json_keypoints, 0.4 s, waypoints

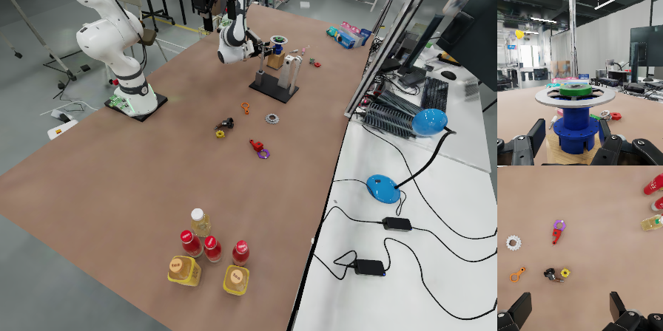R 517 -570 532, 7 -2 -100, -11 -99 1, 90. L 404 199 137, 55 83 -2, 83 -55 -1, 65. Camera 834 -1081 767, -20 53 -83, 89 44 6
{"right": {"points": [509.4, -567.6, 651.3, 523.4, -515.5, 530.7, 511.2, -625.0, 532.4]}, "left": {"points": [338.0, 98.7, 139.0, 439.6, 175.2, 136.7, 369.1, 222.1, 137.4]}}

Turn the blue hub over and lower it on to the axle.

{"right": {"points": [509.4, -567.6, 651.3, 523.4, -515.6, 530.8, 511.2, -625.0, 532.4]}, "left": {"points": [338.5, 96.7, 132.2, 440.6, 172.5, 132.4, 370.8, 219.7, 132.0]}}
